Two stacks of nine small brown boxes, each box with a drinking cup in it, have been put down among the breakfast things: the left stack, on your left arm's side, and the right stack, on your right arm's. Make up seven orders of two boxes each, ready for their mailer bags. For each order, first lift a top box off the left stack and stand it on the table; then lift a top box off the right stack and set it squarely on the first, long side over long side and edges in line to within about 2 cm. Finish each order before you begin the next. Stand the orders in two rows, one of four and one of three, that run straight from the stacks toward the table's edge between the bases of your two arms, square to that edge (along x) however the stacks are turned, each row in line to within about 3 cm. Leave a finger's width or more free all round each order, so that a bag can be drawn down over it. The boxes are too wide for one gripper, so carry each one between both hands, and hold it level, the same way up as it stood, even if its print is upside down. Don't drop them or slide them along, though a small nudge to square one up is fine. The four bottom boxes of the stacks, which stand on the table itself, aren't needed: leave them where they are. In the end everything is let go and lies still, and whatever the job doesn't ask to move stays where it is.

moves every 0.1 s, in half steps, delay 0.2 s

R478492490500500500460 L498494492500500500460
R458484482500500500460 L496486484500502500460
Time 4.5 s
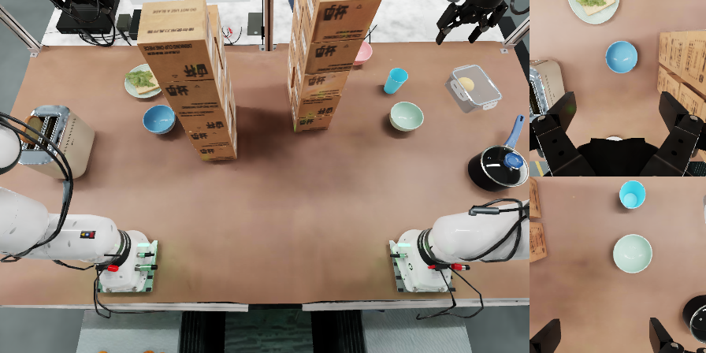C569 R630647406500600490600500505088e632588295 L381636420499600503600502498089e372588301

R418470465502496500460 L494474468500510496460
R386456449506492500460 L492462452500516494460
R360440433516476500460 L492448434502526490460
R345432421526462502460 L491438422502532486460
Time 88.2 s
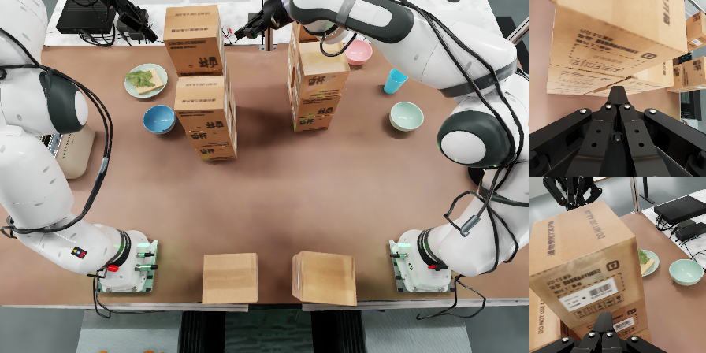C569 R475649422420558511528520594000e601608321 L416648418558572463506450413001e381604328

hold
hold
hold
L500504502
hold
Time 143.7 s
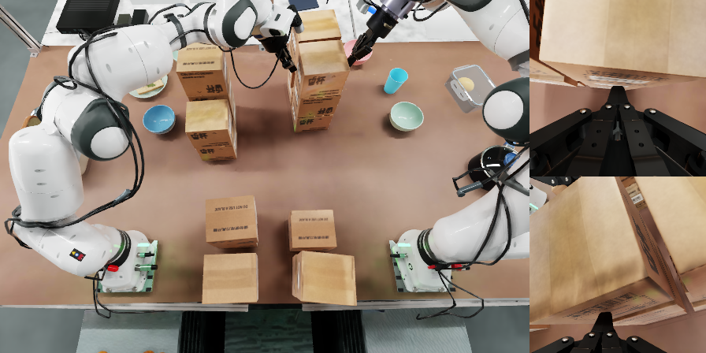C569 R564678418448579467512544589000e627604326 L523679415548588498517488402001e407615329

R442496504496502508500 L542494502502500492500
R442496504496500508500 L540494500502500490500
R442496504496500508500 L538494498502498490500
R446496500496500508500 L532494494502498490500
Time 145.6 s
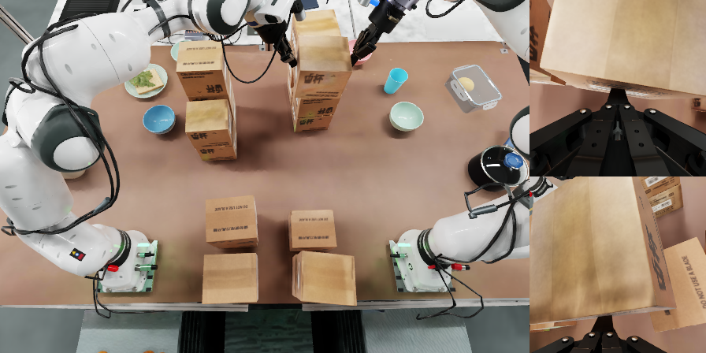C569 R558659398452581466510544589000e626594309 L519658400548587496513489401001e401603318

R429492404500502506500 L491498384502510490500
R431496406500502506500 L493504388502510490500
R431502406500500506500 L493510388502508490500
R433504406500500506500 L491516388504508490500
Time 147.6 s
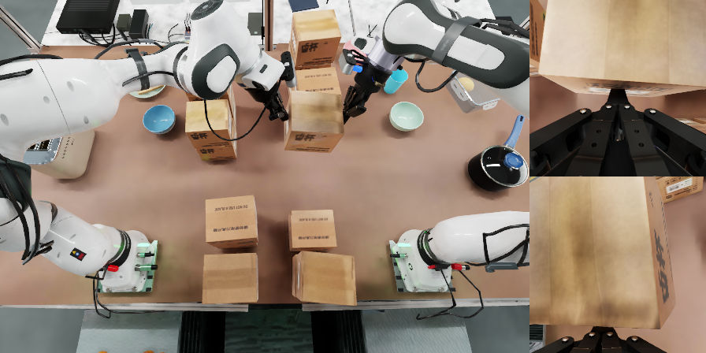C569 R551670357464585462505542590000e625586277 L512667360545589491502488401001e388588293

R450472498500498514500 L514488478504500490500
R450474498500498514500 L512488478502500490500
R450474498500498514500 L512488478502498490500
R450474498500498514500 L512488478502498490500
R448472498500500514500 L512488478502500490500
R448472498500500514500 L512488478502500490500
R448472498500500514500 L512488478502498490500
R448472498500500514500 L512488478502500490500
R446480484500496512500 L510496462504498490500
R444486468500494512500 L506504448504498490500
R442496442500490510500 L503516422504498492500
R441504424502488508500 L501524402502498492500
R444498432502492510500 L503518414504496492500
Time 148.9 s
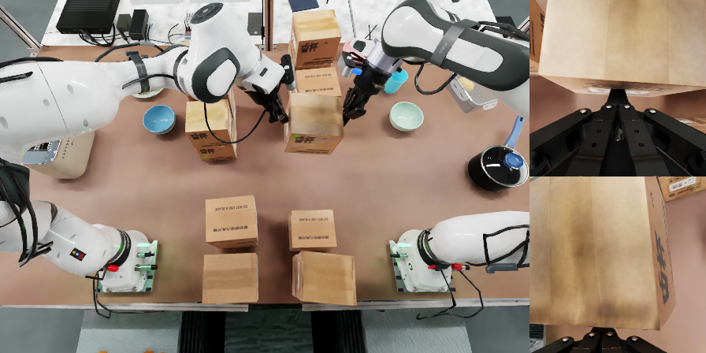C569 R551671355465585461504543590000e625586276 L512669357545589491502489401001e388588291

R446498428504492510500 L503518410504494492500
R447498424502492512500 L503518408504492492500
R447498424502492512500 L503518410502492492500
R449502416502494512500 L503522406502490492500
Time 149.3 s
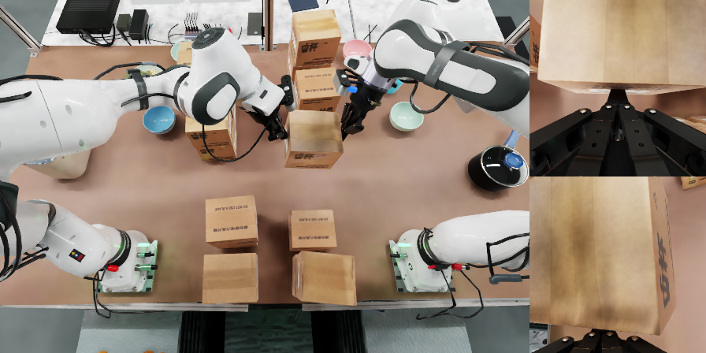C569 R550676345470586459501543590000e625586271 L511674346544589490501489401001e386587286

R449502412502496514500 L503522404504490492500
R451500416502496514500 L503520410504490490500
R455500414502498514500 L505518410504490490500
R455498412504498516500 L505518410504490490500
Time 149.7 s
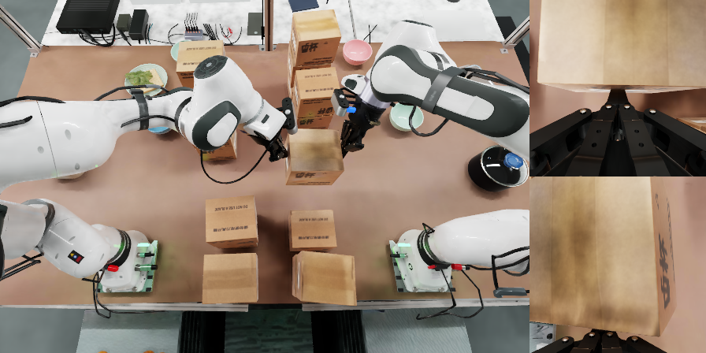C569 R551680333472586457498544590000e626587263 L511679333543590490503488401001e385586281

R457496418504498516500 L505516418506490490500
R459498414504498516500 L505516416506492490500
R461500412504498514500 L507518416506492490500
R461498416502498514500 L505516424506492492500
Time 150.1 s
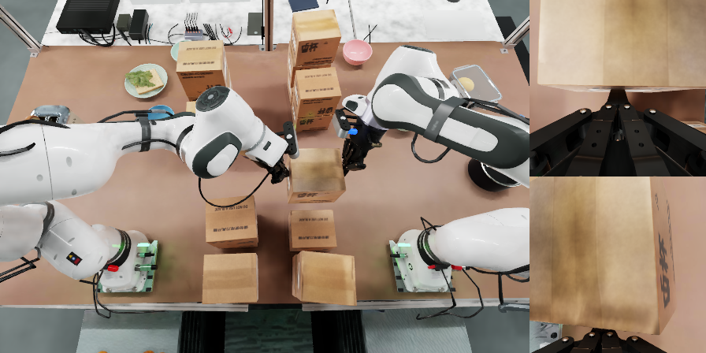C569 R552685321473586456497544590000e629589253 L512685320544590491504488401001e383586277

R461502416502500514500 L510520426506492492500
R461504414502500514500 L510524426506492492500
R459504422504500514500 L512524436506492492500
R457510424504500514500 L514536440506494492500
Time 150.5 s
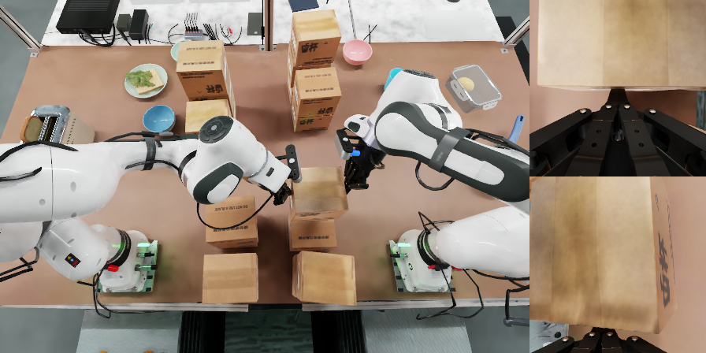C569 R553690308473586456496545589000e633592243 L513690307544590491505488401001e383586274

R458514430504500514500 L516544448504494492500
R456504448502502512500 L518538468504496492500
R454508462500502512500 L518542480504498492500
R452508472500500512500 L516542492506498494500
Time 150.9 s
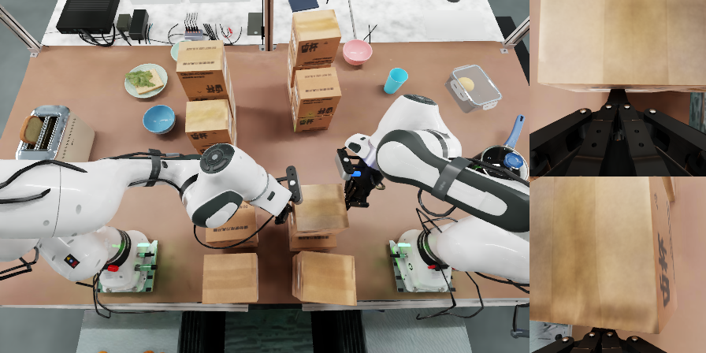C569 R554696298473586456494544590000e637595237 L514696297544589493506489401001e384586273

R448508476498500512500 L516542498506498494500
R446498480498500514500 L516528500504498494500
R444494482496498514500 L514522500504498494500
R442492484496498514500 L514516502504496492500
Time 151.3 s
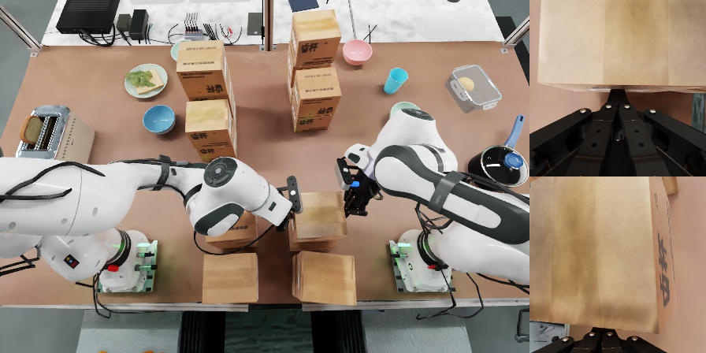C569 R554702295473586458496543590000e638596235 L515702294544590493506490401001e388587276

R440490484494496512500 L514514502504496492500
R438488484494496512500 L514510502504496492500
R436488486492496512500 L514510502504498492500
R436490486492496514500 L514510504504498492500
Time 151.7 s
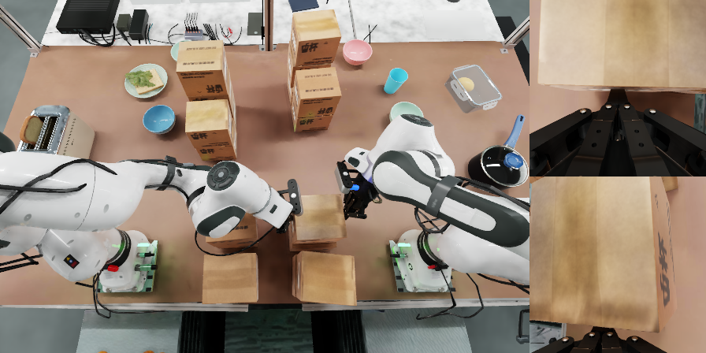C569 R555705294473587458496542591000e638596234 L515706293544590493506489401001e390587279

R434492486492496514500e474480536 L514510504504498492500
R434492486492498514500e472480536 L516510504504498492500
R434486486492498512500 L516504504504498492500
R436480490492498512500 L518496504504498490500
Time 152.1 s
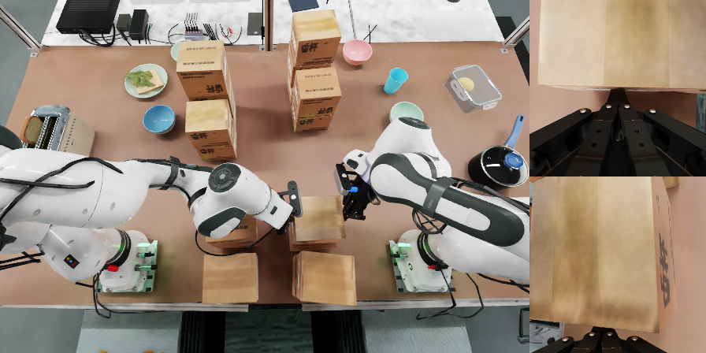C569 R555708293473587458496542590000e637596235 L515708293543590493506489401001e391588280

R440478490492498512500 L520490506504496490500
R442478490492498512500 L518490506504496490500
R442478490492498512500 L518490506504498490500
R442478490492498512500 L518490506504498490500
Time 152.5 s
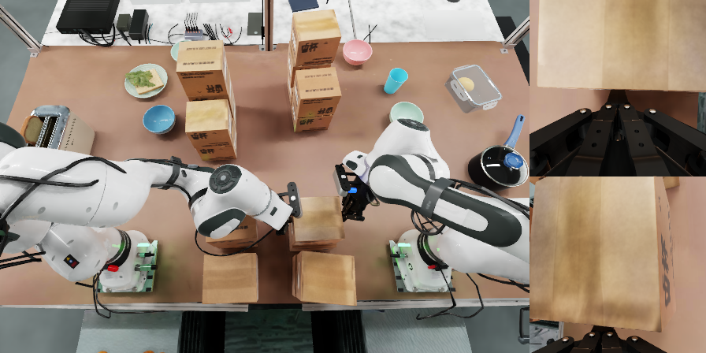C569 R554708293473587458496542591000e637596235 L515709293543590493506489401001e392588281

R442478490492498512500 L518490506504498490500
R442478490492498512500 L518490506504498490500
R442478490492498512500 L518490506504498490500
R442478490492498512500 L518490506504498490500
R442478490492498512500 L518490506504498490500
R442478490492498512500 L518490506504498490500
R460488490492496508500 L498504504504498496500
R480498488492494504500 L476516504504498502500
R500488490492494504500 L456506502
R518476490492494504500 L438496502
R520446494494494504500 L434466502
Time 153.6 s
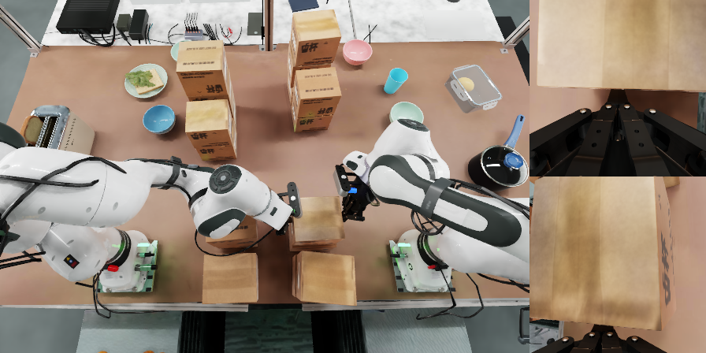C569 R555709293473587458496543590000e637596235 L514710293543590493506489401001e392588281

R520418500496494504500 L430438506508500500500
R512390514500496504500 L424410525510500500500
R504372528 L416394545510500500500
R494360564506502506500 L395394579510498500500
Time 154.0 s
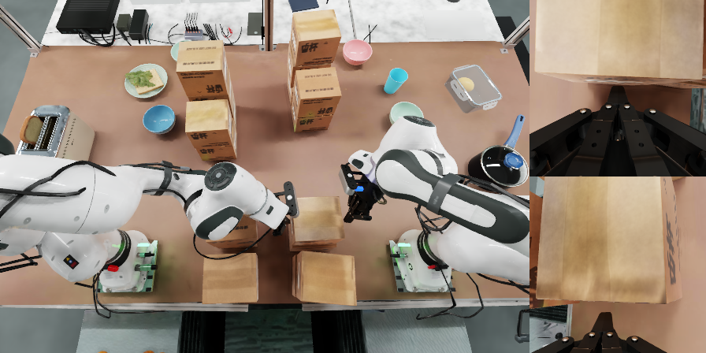C569 R559706292473585454495546589000e639597234 L512706292543590490506486401001e388587276

R489356596508506510500 L377398603508498500500
R475368628508512514500 L359414619508498500500
R465380646506514518500 L351428621506500500500
R445404656506514520500 L347444619
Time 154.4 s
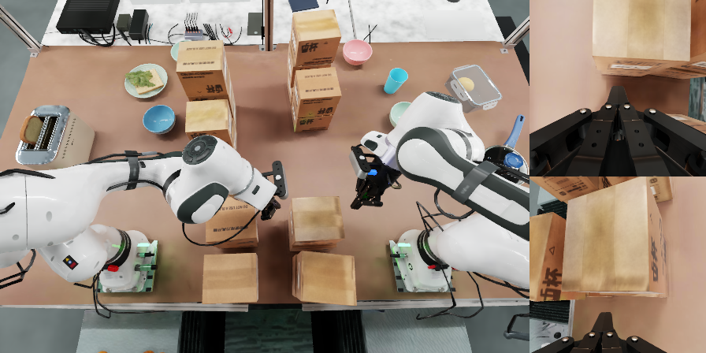C569 R560687304467586461495540591000e639599230 L500689305542591492506488401001e374586264

R427424662506514522500 L345456619
R405444667506512526500 L343466617506500500500
R385456667504512530500 L341474615508500502500
R369464663504514534500 L337480609508502502500
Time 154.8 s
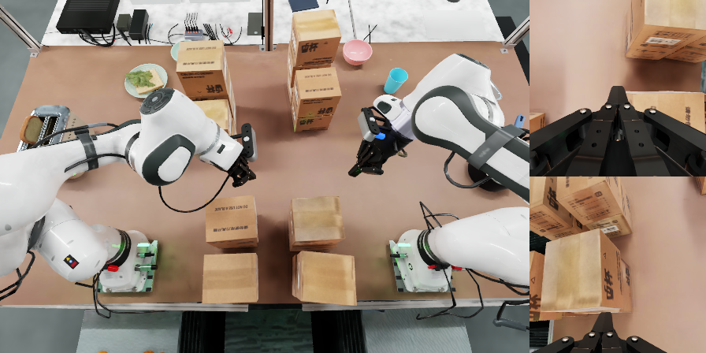C569 R556677322456585472502533595000e635596235 L484680322542590492506488401001e364587258

R361470661506514536500 L337484605508502502500
R353476657506514536500 L335490601508502502500
R349478653508512534500 L337496597508504504500
R345480651508512534500 L339500593508504504500
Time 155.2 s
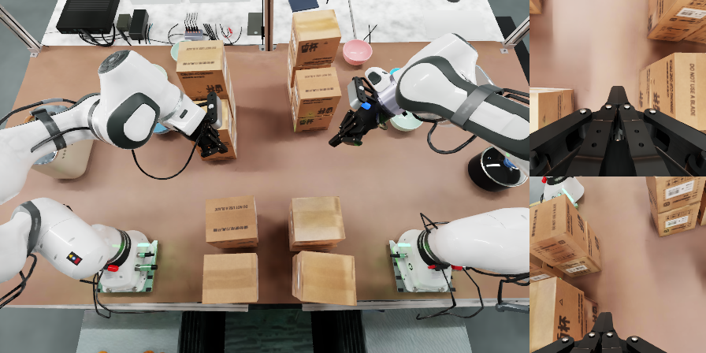C569 R542674345442580483509527596000e631589251 L464675341542591493506490401001e360588256

R343482649508510534500 L345500593506504504500
R339484649506508532500 L353500597506504502500
R337486651504508530500 L359502603506504502500
R335488653500504524500 L371508617504506502500
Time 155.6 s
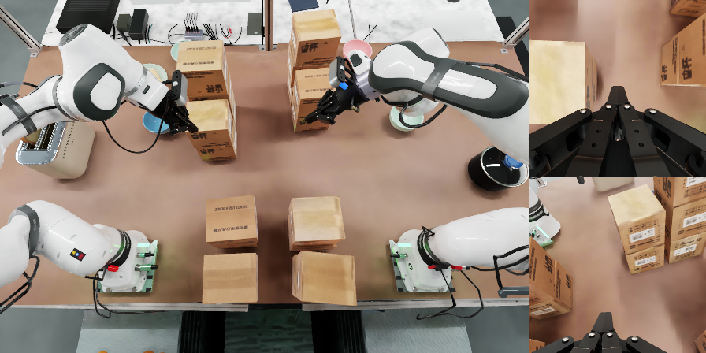C569 R526673365431572495515521597000e625587270 L441675358540591496506493400001e359588257

R331490653498500520500 L381514627502506504500
R331494655496496516500 L399518645500506506500
R333498659494496512500 L413520657500506506500
R333506661492498510500 L437520668498506506500
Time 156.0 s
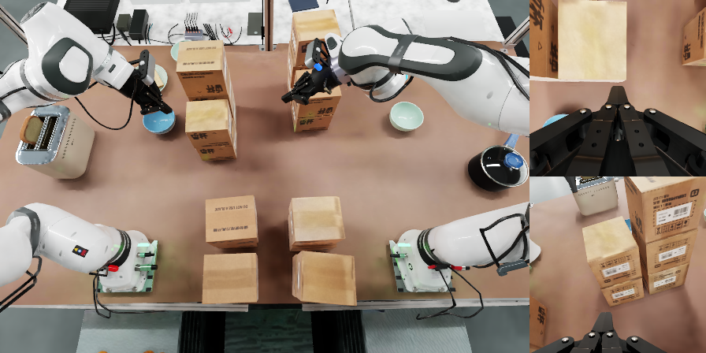C569 R508673384426567500517518597000e619589291 L421673375540591499507496400001e360587262

R335510661492500510500 L455522676498508504500
R345520649492500510500 L481522668498508504500
R355526637494502510500 L501524658496508502500
R379526611494500508500 L519520626496506498500
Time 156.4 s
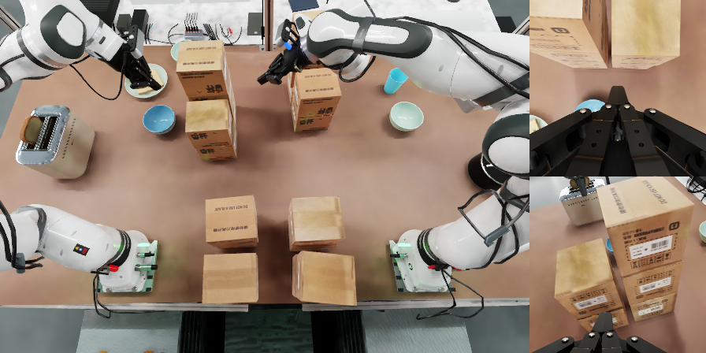C569 R489674403425567499515518597000e610600314 L410675399538593500507497400001e367585282

R399522589494500508500 L527516598498506494500
R432510562494500506500 L520510560498504492500
R456502542494500506500 L512502528500504492500
R476496528494500504500 L506496508500504492500
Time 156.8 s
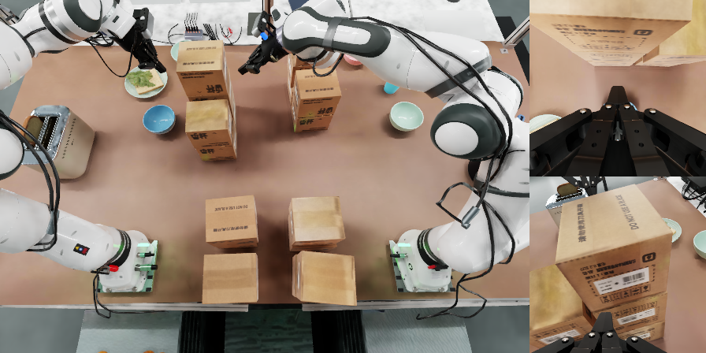C569 R474679416424565499515519597000e601614327 L411678418535594499506496400001e374588300

R484496520494500502500 L502492496500504490500
R488496518494500502500 L502492494500504490500
R488500516494500502500 L502496494500504490500
R486498518 L502498494500502494500
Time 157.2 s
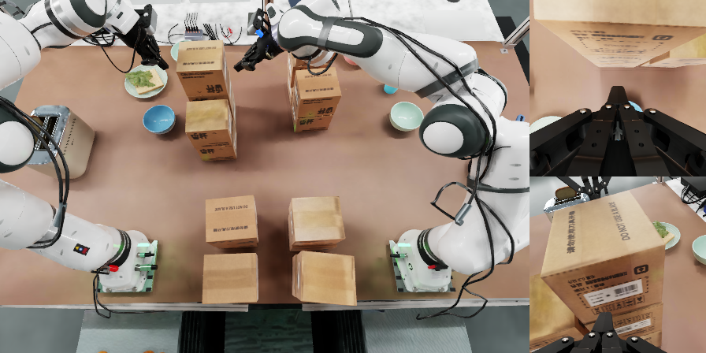C569 R471679418424564499515519597000e598618330 L412678421535594498505496400001e375590304

R488494520 L504498494
R490486516 L506500494
R494480512 L506500494
R498482504 L502500494
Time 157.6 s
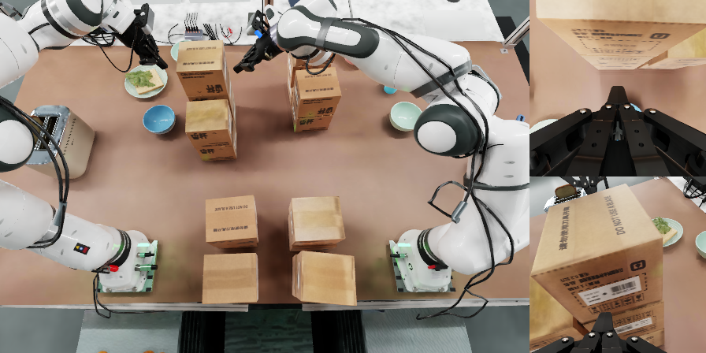C569 R470681419424564497515522597000e597621331 L412678420537593498504496400001e375590304

R500488500 L500500496
R502496496 L498500496
R504500496 L498500496
R504502496 L498500496
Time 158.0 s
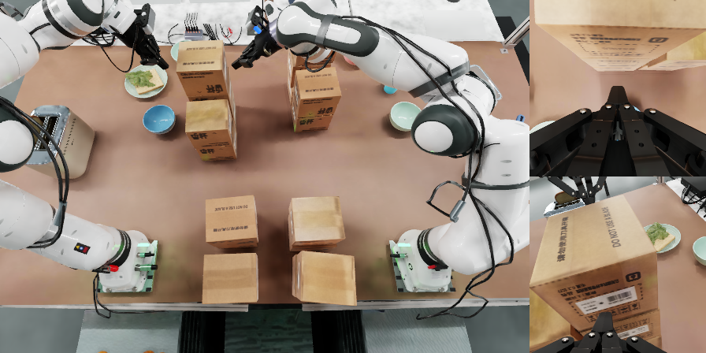C569 R469679421423563498514521597000e597622332 L413678420538593498504496400001e375590304

R504502496 L500500496
R504502496
R504502496
R504502496
R504502496
R504502496
R504502496
R504500496
R504498498
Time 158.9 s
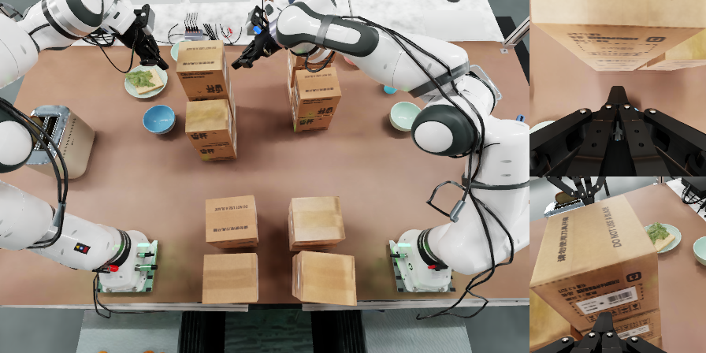C569 R469679421423563498514521597000e596622332 L413678420538593498504496400001e375589304

R504498498
R504496498
R504496498
R504498500
hold
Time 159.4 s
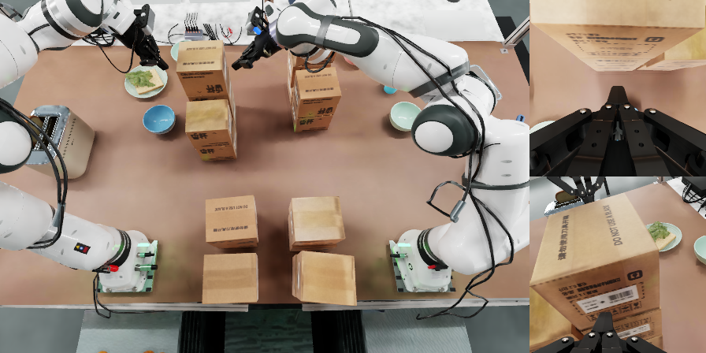C569 R469679420423564497514521597000e597622332 L413678419538593498504496400001e375589304

hold
R502500504
hold
hold
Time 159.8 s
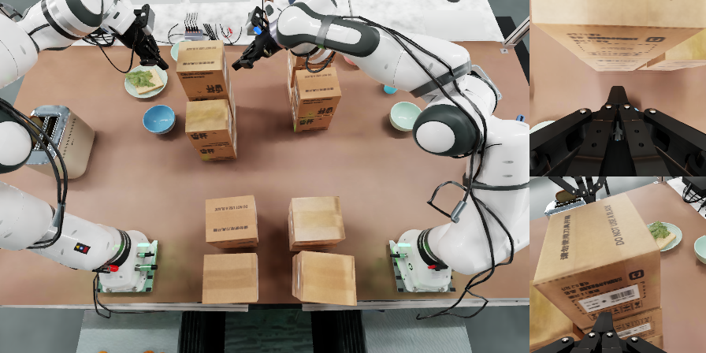C569 R470679420423564497514521597000e597621331 L413678420538593498504496400001e375589304

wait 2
R492500506 L512502510500498500500
R482500510498502498500 L530504518500494500500
R470500512 L550504520
R456498514 L566506522
R444498516 L566506522
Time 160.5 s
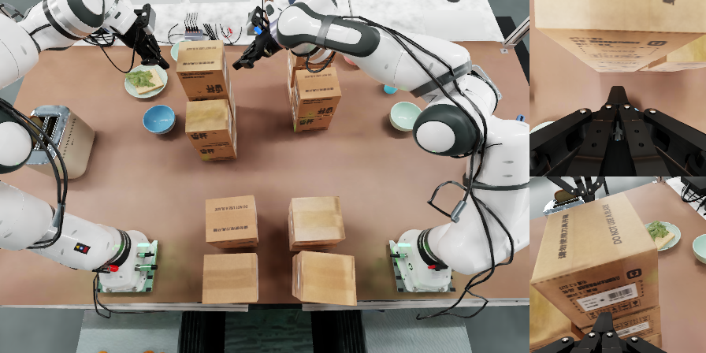C569 R470679420423564498515521597000e597621331 L414678420538593499505497400001e375589304

R438504518 L562508526
R436508516500498504500 L556508526498496498500
R436508512498496506500 L554506526498498496500
R442508506498496506500 L550504522
